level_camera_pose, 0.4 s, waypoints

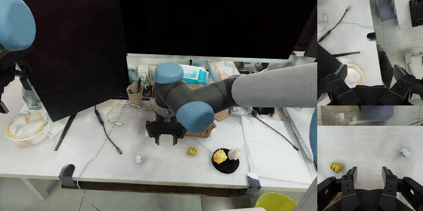R 27 609 460, 0 100 0, -100 0 5, 47. L -370 374 418, -1 100 0, -23 0 -97, 85. Camera 720, 0 69 72, 100 0 0
R507652365500600500400500505047 L408593355499600500477500403085

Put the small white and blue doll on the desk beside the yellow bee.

R481655361500600500400500496040
